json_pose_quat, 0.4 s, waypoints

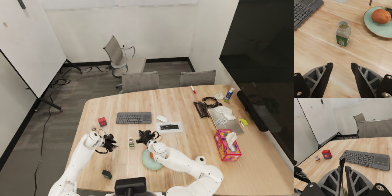R 496 -40 267, 83 47 -29, 42 -88 -23, 6. L 487 157 133, 23 -53 -82, -92 -40 0, 35. Camera -122 -66 1248, 70 -4 -71, -9 -100 -3
{"right": {"position": [0.496, -0.040, 0.267], "rotation": [0.221, -0.796, -0.110, -0.552], "gripper": 0.006}, "left": {"position": [0.487, 0.157, 0.133], "rotation": [0.167, 0.797, -0.523, 0.251], "gripper": 0.035}}

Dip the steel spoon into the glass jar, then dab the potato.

{"right": {"position": [0.428, -0.136, 0.230], "rotation": [0.208, -0.786, -0.124, -0.569], "gripper": 0.000}, "left": {"gripper": 0.034}}
